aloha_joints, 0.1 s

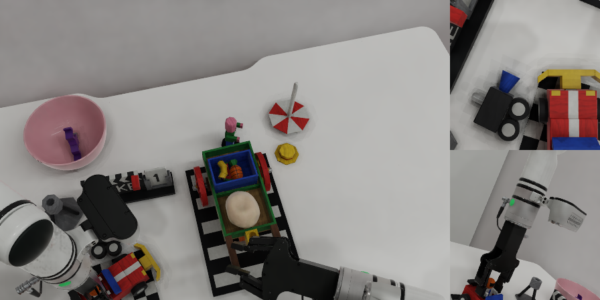R joints -3 105 -145 -66 -5 -44 -7, 267 8 155, 53 84 -11, 78 -43 45, 28. L joints -39 -86 135 83 -61 -73 19, 300 226 62, 1 -2 -100, -92 -38 0, 42. Camera 111 68 804, 45 -11 -89, -25 -97 0
[-0.680, -1.507, 2.364, 1.453, -1.061, -1.272, 0.324, 0.71, -0.055, 1.841, -2.523, -1.153, -0.084, -0.767, -0.129, 0.46]

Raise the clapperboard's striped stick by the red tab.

[-0.687, -1.484, 2.351, 1.489, -1.077, -1.298, 0.309, 0.73, -0.055, 1.841, -2.523, -1.153, -0.084, -0.767, -0.129, 0.46]
